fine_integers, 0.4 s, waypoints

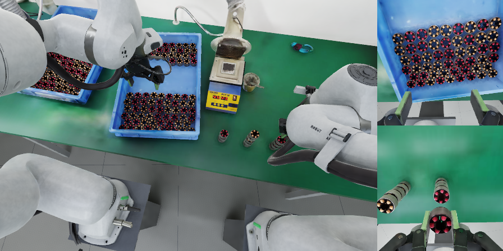R 319 -302 157, 0 0 -100, 0 -100 0, 35. L 393 237 207, -2 0 -100, 2 -100 0, 91. Camera -2 -3 831, 40 8 -91, 19 -98 0
31895,-30162,15683,-31384,-76,33,3471,39318,23693,20653,31365,386,-388,9080

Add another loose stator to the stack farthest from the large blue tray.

31926,-30181,15667,-31384,-76,33,41,39530,24090,20382,31380,113,28,9048
